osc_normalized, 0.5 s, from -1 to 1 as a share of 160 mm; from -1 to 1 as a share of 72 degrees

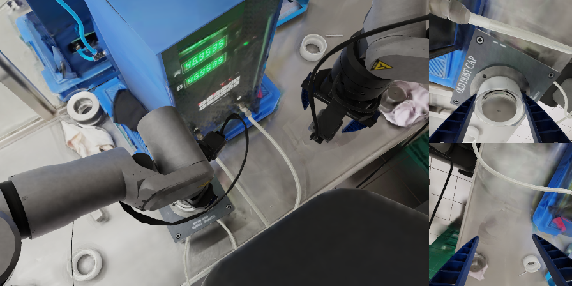R 264 -337 207, 1 2 -100, 92 39 2, 85. L 297 -16 117, 0 0 -100, -91 -42 0, 70. Camera 140 17 860, 29 -18 -94, -54 -84 0

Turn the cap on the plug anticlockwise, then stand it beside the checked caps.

[0.000, 0.000, 0.000, 0.000, 0.000, 0.000, -0.69, 0.003, -0.001, 0.158, 0.000, 0.000, 0.000, -0.17]
